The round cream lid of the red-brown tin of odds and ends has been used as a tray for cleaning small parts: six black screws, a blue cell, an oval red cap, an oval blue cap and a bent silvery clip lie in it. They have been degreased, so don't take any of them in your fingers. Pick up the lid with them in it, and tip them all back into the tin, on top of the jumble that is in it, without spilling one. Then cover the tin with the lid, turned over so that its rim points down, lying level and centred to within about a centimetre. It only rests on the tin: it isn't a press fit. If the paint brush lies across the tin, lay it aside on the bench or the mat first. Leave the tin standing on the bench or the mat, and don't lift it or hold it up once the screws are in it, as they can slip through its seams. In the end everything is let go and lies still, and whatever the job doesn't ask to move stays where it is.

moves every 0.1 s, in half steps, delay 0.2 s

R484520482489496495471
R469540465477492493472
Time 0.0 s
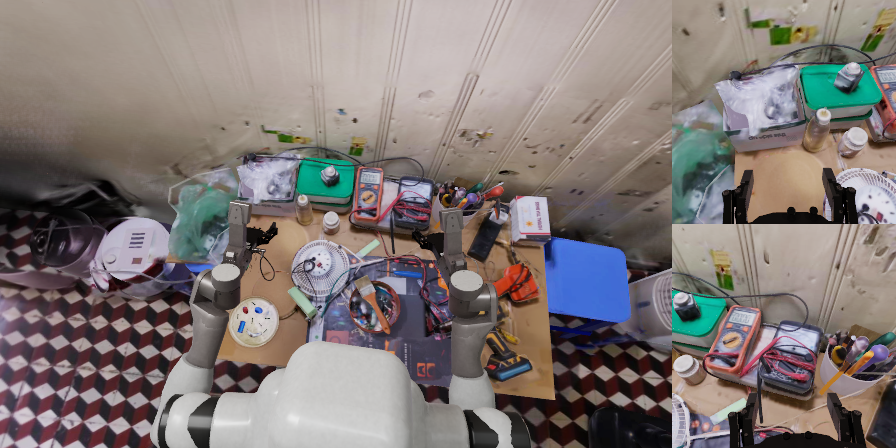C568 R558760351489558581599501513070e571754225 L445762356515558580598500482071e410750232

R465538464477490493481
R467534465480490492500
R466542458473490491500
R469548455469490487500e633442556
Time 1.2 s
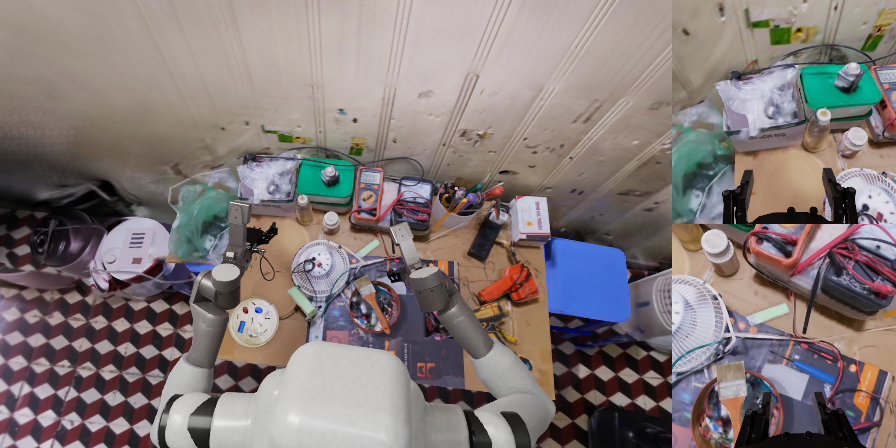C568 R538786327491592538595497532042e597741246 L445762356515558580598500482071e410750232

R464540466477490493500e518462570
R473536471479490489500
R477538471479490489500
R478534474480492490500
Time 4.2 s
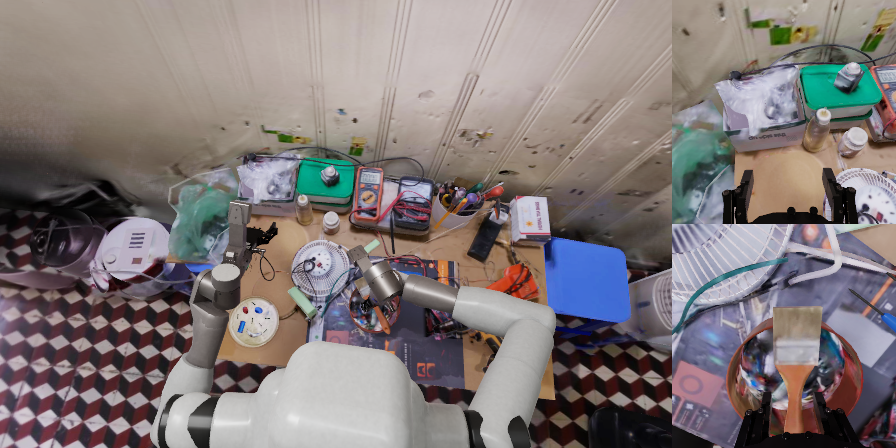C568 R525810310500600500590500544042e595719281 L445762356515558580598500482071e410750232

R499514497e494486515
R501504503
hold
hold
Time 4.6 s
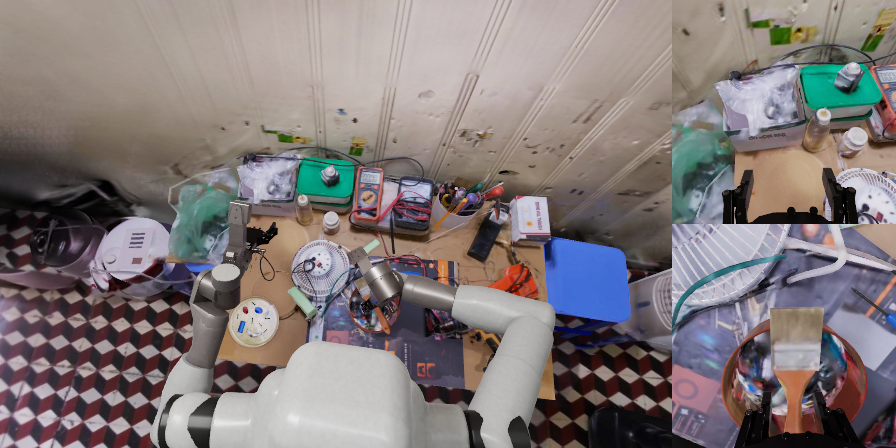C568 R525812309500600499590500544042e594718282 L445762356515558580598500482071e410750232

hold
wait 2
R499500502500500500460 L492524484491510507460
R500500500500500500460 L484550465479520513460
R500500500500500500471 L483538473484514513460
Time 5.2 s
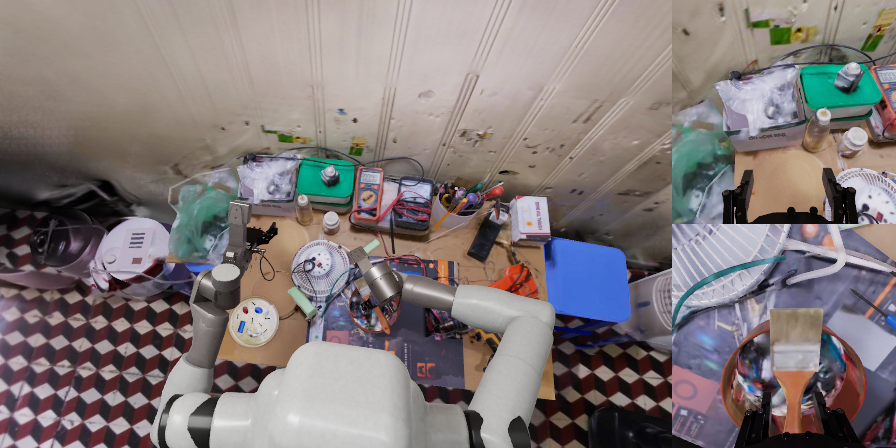C568 R525812309500600500590500544029e594718282 L445763355517560578598500479059e408749232

R500500500500500500481 L482538475486514514476e439462507
R500500500500500500481e499486508 L484550465480520516488e423446513
R500500500500500500481e500484511 L480538476486514514500
R511472489501496498490 L484536476485514511500
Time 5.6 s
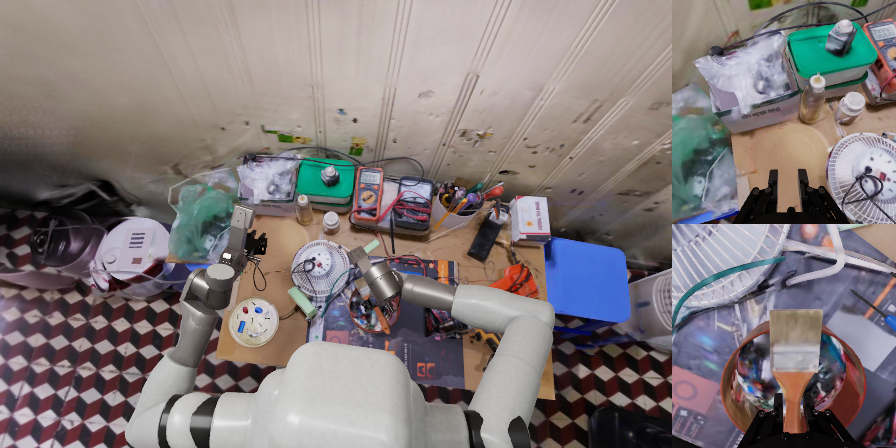C568 R525812309500600500590500544020e595717282 L441773348519572566594507465017e396741233

R520446478500494500490 L485546468479520513500
R516454483 L485538474485514511500e450450520
R530482476502492501490 L484532480489512511500e455450520
R543498455500486500490 L483534478488514512500
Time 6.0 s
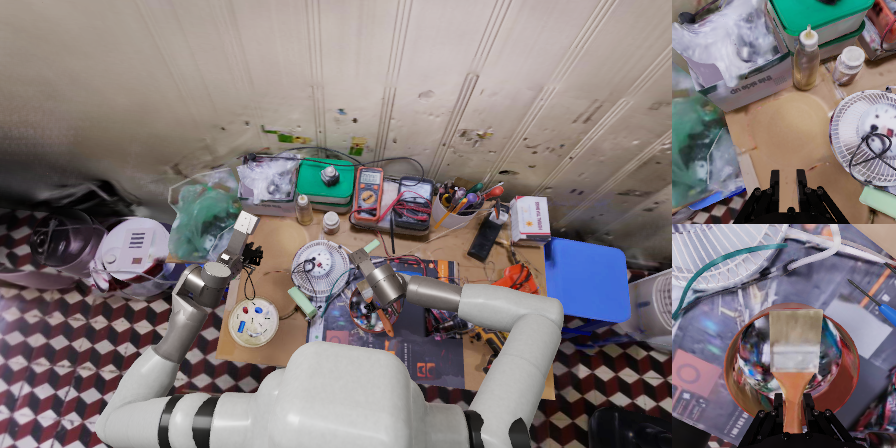C568 R528805306500600500588500547020e600713281 L439781342521580556589508455017e386733236

R553504440498484499490e549474466 L483540473484516513500
R536504454498490499490e533478479 L490526483490510509500
R538500460498490499490 L487526484490510509500e474460526
R545500454500486500490 L488532478487514510500e472454532
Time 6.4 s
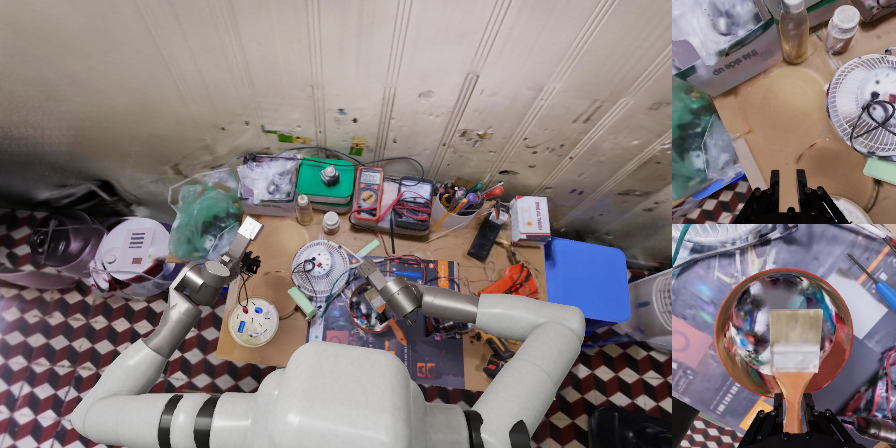C568 R536806298500600500584500554020e606710276 L437786338520586548584510447017e381726240

R555504441498484499490 L478538476485514515500
R535504452497490501490 L487524484490510509500
R535504452497490501490 L489524485488510508500e488474523
R544504447497486501490 L484532480487514510500e488470530
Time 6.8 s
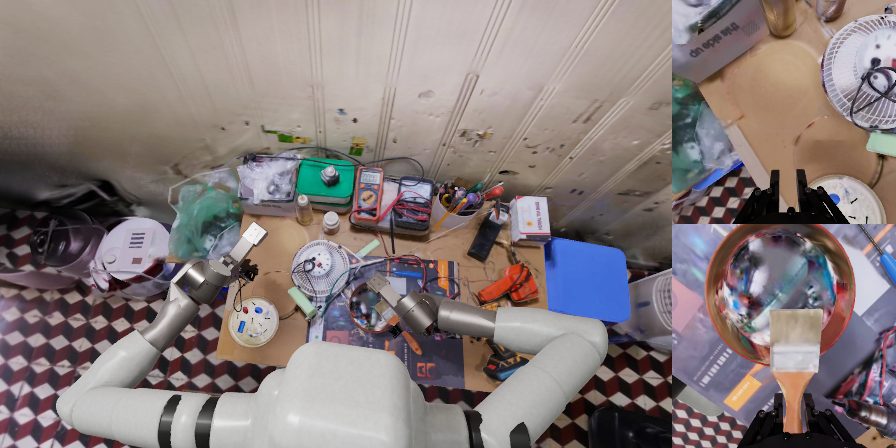C568 R544805290500600502578499563020e614706267 L435793333518591537578510438017e377719245

R554504434496486498490 L484538476485516511500
R537502453496492498490 L487524484490510509500
R530518454496492500490 L488526482489510511500
R536534454497488501490 L485538474484516513500
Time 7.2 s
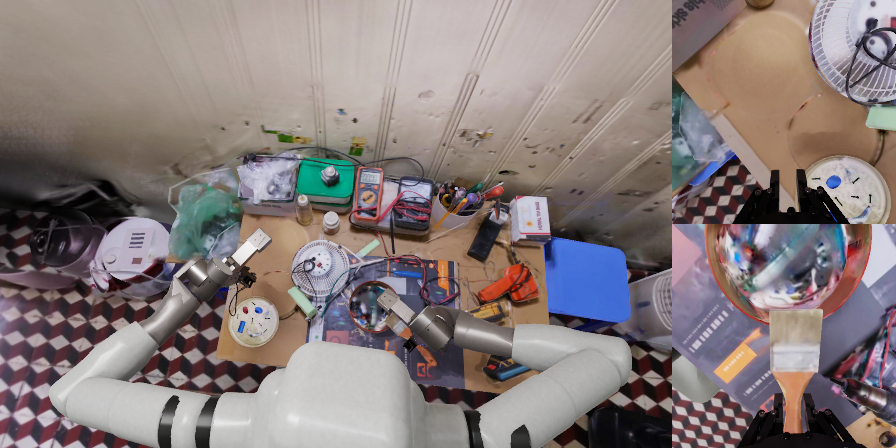C568 R552806282500600501573499569020e619704260 L433799330516595528572509431017e376716249

R539536447496490500490 L486540472485516511500e500484532
R522546468 L484536476485514511500e500484532
R506556485e488516519 L484534476485514511500
R499556491 L484532480487512510500
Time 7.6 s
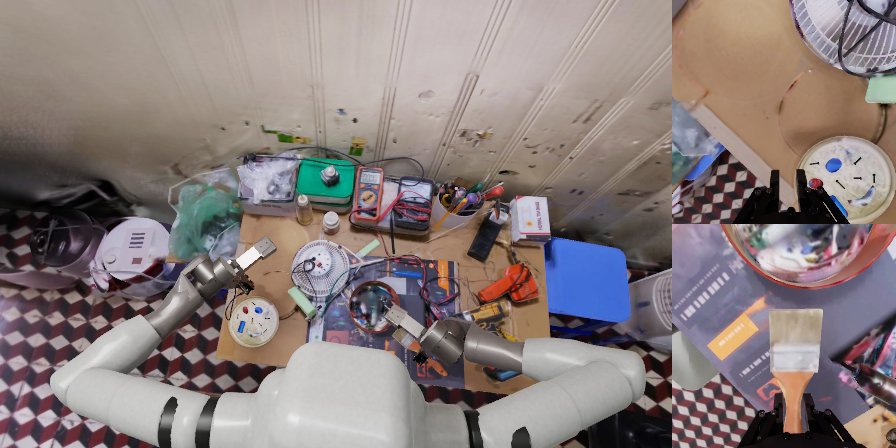C568 R558814275500600501568499573019e621703257 L430807323510598515563506422017e377715254

R499542491 L492524484491510507500
R500528494 L493522486491510507500
R500518494 L495520487491508507500
R500514496 L494518489493506506500
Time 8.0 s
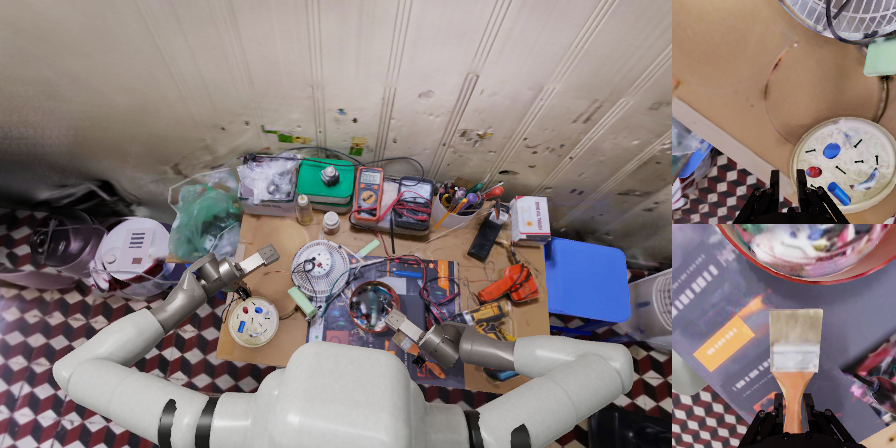C568 R558822275500600501568499574019e619706259 L428812320505600507556503417017e377714258

R500512496 L495514491494506504500
R498510495 L495514491494506504500e501490518
R498510495 L496512494496506505500e503490519
R498510495 L493512495496506505500
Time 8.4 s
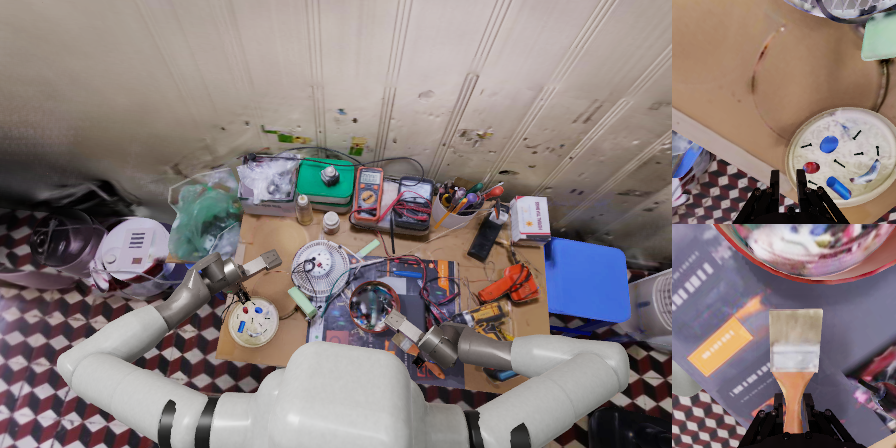C568 R558824275500600501568500574019e618707260 L427815317502600502553501415017e378714261

R500510494 L496512494497504503500
R500506494 L497508497
R500504496
R500502496
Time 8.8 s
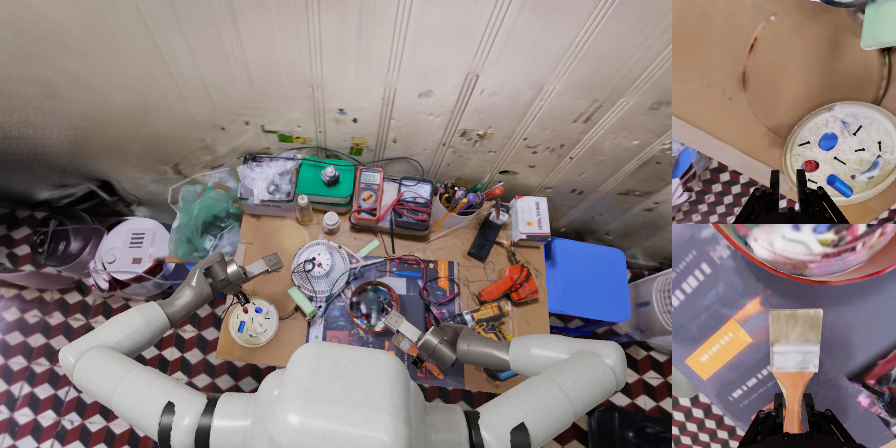C568 R558825275500600500568500574019e618708260 L426817316500600500551500414017e379713263

R500502496
R500500496
R500500496
hold
hold
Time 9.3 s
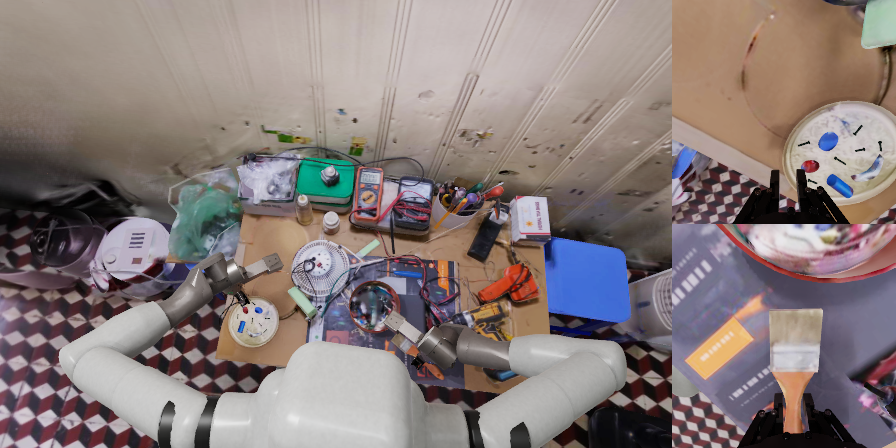C568 R558825274500600500568500574019e618708260 L426817317500600500551500414017e379713263

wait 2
R500500500500500500521 L494516500
R498500499500500500521 L488534497
R498470499499502502518 L483540493
R496440500501504503500 L485538494
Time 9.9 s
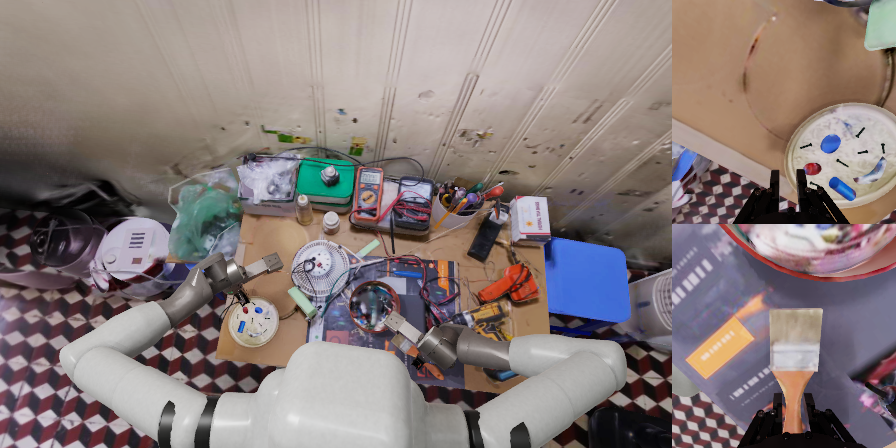C568 R558824274500600499568501573037e619706259 L425821317501600501551500414017e379714263

R498446506 L488526497
R484466508503510514500 L493520497
R475480509503520525500 L496518498
R473482513505524530500 L499518497
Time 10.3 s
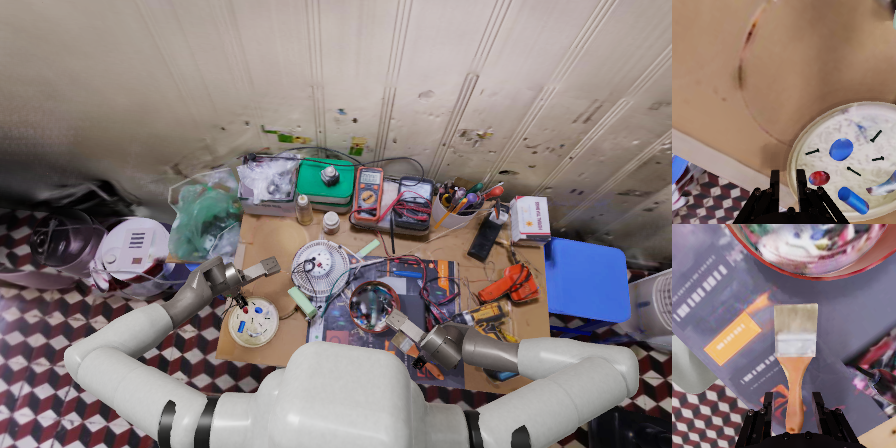C568 R556816273495600499570504571039e621703256 L423825317501600501551500414017e380716263

R474484511503524529500 L499516497
R475486507502524527500 L499510497e502496510
R474486506504524528500 L499504497e501494509
R475488503502522527500 L498504499
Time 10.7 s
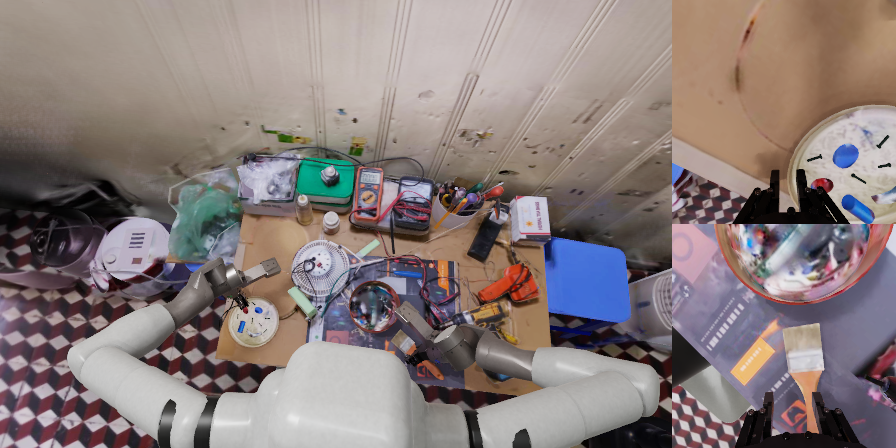C568 R549813276471596506580521556039e625699248 L424827316500600500551500414016e381716263

R480490500502518522500 L498504499
R487494501501514518500 L498504499
R496498500499508508500 L498504499
R498500499500508506500 L498504499
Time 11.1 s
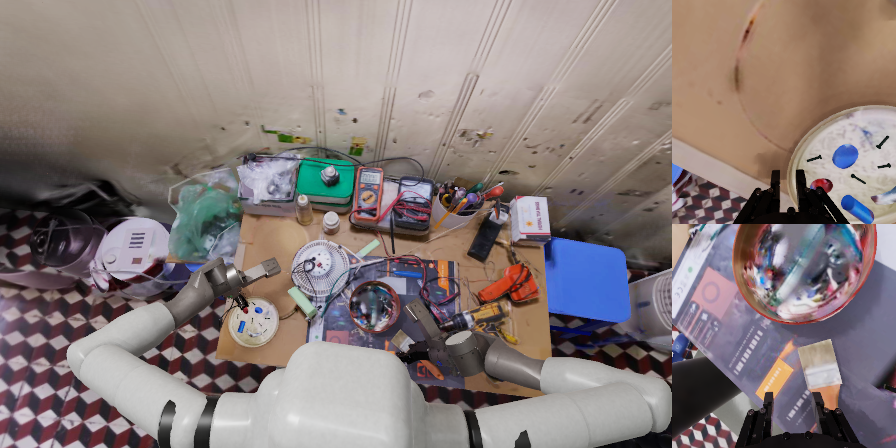C568 R544810277458590511582533547039e626697244 L424827316500600500551500414015e381716264

R492496503501510509500 L498504499
R491496501499512513500 L498504499
R491496501501510513500 L498504499
R496500500501508509500 L498504499
